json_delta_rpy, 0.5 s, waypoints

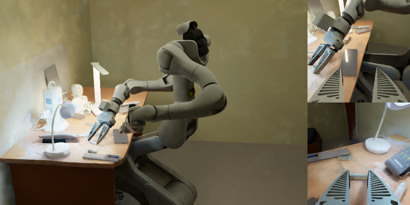R 140 264 25, 3 82 -57, 100 -4 0, 53. L -54 198 92, 50 -64 -58, -79 -61 0, 93. Base. Camera -890 1518 818, 44 -83 -34, -88 -47 0

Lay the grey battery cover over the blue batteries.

{"right": {"position": {"x": -3.2, "y": 1.1, "z": 5.0}, "rotation": {"roll": -0.2, "pitch": 0.2, "yaw": -0.5}, "grip": 0.55}, "left": {"position": {"x": -0.4, "y": 0.3, "z": -0.1}, "rotation": {"roll": -0.5, "pitch": 0.1, "yaw": -0.1}, "grip": 0.79}, "base": {"forward": -0.4, "left": 0.2, "turn_left": 0.0}}
